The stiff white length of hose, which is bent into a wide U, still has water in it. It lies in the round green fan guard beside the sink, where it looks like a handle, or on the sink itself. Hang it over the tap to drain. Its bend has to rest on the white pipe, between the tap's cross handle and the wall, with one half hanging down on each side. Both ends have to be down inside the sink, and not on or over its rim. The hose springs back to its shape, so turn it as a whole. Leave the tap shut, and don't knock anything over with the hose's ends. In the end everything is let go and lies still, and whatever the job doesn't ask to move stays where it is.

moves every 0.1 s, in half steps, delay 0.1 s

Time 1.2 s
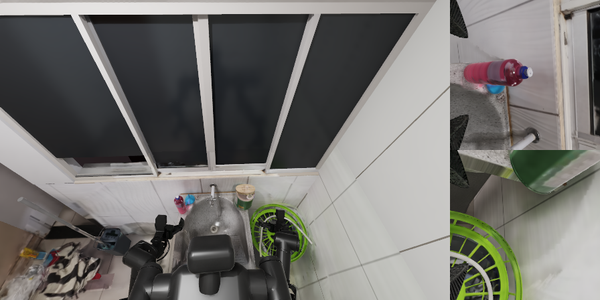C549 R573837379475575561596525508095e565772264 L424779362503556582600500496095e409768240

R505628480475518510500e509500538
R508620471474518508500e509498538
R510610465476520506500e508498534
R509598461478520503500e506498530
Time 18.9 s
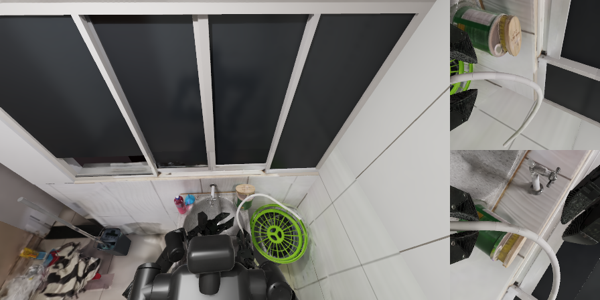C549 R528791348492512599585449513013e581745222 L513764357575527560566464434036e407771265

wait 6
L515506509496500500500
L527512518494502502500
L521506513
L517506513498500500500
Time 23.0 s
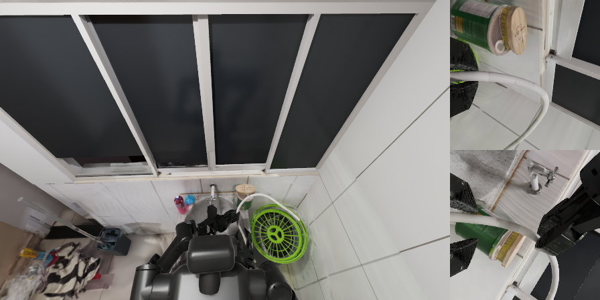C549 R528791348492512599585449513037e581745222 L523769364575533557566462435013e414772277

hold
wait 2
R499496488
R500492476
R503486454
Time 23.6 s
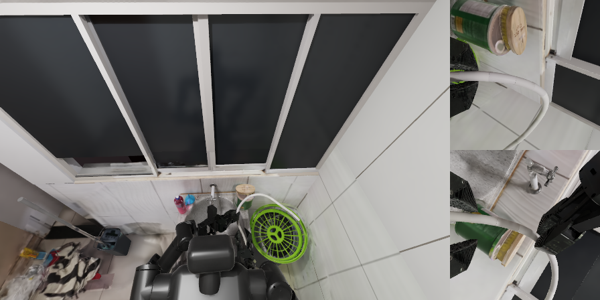C549 R528790347492511599585450512039e582744222 L523769364575533557566462435013e414772278

R508482437
R517482429498496500500 L494496504500502500490e481492513
R525484430498494502500 L486494507500504500490e473488520
R519494457 L483502511
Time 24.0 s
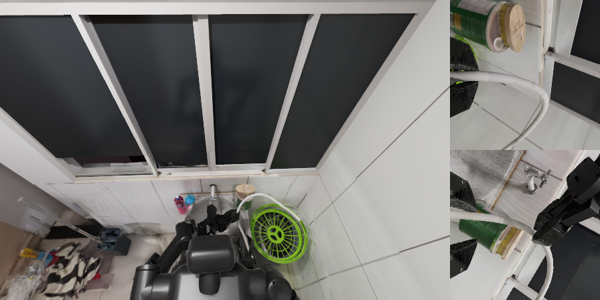C549 R530785336491510599586451513039e586735218 L523767364576532556565461434013e413772279

R518498469 L471502516500504506490
R522488468498498500500 L459498521501508508490
R520494473 L438490538503508510490
R515498481 L430488539503510510490
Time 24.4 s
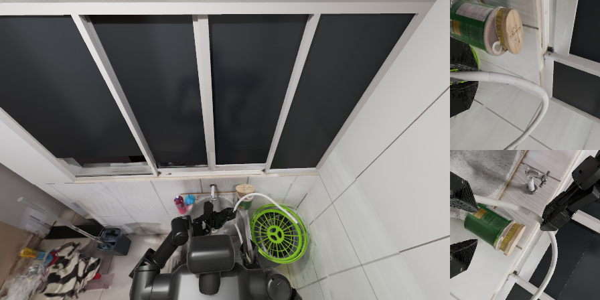C549 R535783329489511599586451515039e592726217 L517766366579534552562463430013e407769283

R507498489 L448492534503506508490
R502500494 L448496530501506508490
L440494526499510510490
L430492539501508512490
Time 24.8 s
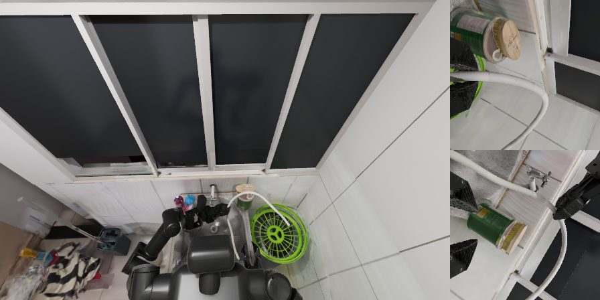C549 R536783328489512599586451515039e593724217 L507763370581537545557467425013e399763290

L432490537501508512490
L426494535499508516490
L436496532501506514490
L436494534501506514490
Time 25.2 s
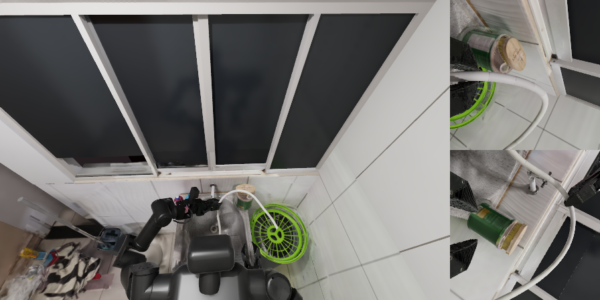C549 R536783327489512599586451515039e593723217 L495761375581544539553472420013e391754297

L430502533497508516490
L440500534499506514490
L442504536499506516490
L436512538497508518490
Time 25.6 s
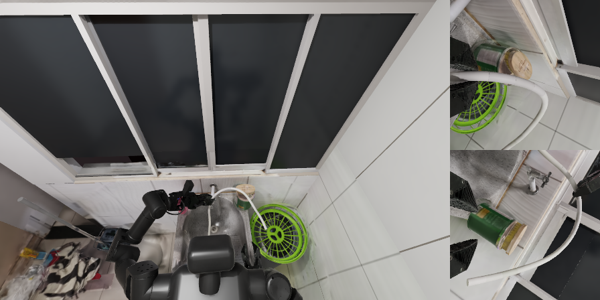C549 R536783327489512599586451515039e593723217 L484760380579552532550476417013e385745302

L444508536499504514490
L450514537497504514490
L445522544495506518490
L451516543497502516490
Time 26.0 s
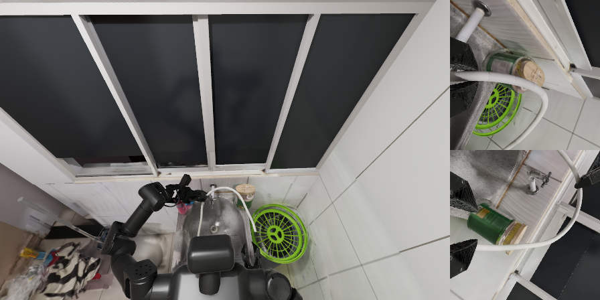C549 R536783327489512599586451515039e593723217 L475762386575560526547479414013e383736307

L459516539497502514490
L462524537497502514490
L464522537497500514490
L479512521497500508490
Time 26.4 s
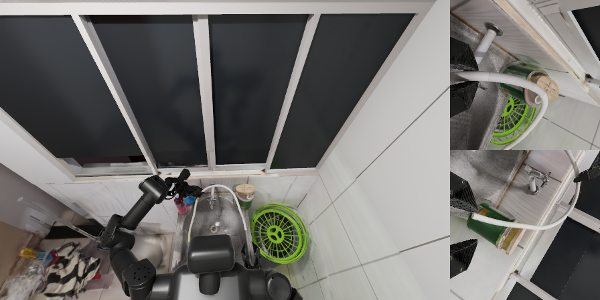C549 R536783327489512599586451515039e593723217 L467766393569568523546483413013e383729312

L483510519498500506490
L481514519499500508490
L481514519497500508490
L485512517498500506490
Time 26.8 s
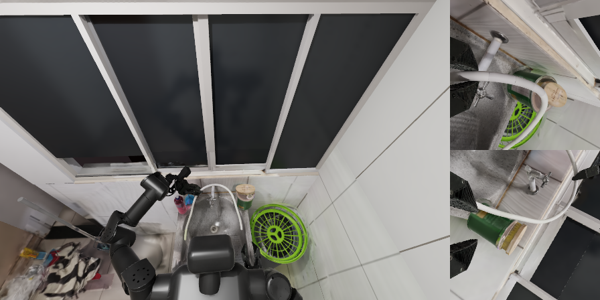C549 R536783327489512599586451515039e593723217 L465768397566572521545484412013e384726315

L485510517
L487510513498498504490
L487510511
L489508511498500504490
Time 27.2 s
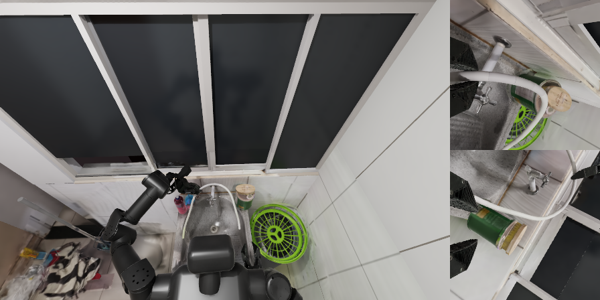C549 R536783327489512599586451515039e593723217 L463769399564574520545485412013e385725317

L487510511
L489506511
L490506507
L492504505
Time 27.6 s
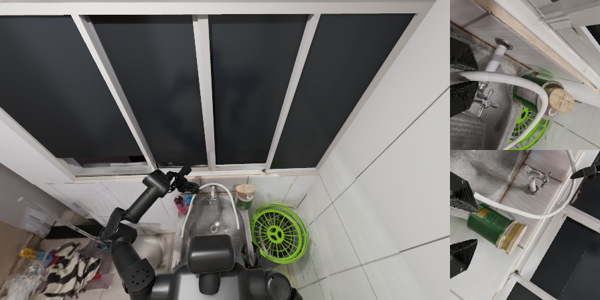C549 R536783327489512599586451515039e593723217 L462770400564575520545485412013e385724318

L492504505
L492504505
L492504505
L496502502
L496502502
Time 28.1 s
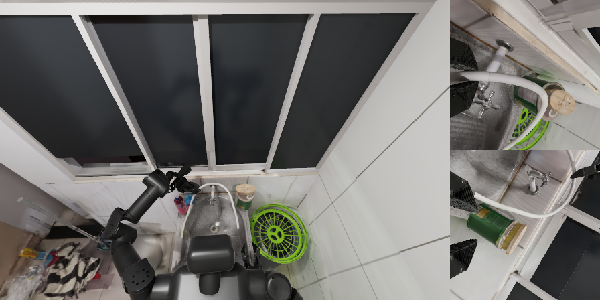C549 R536783327489512599586451515039e593723217 L461770401563575520545485412013e385724318

hold
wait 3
L504518504500498502490
L508536505
L516556501498498502490
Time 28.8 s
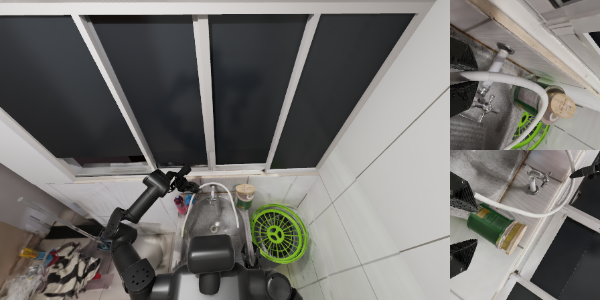C549 R536783327489512599586451515039e593723217 L461772402562575521547486413013e386725318

L514566503498496504490
L516568501498496504490
L514570501500496504490
L512568499
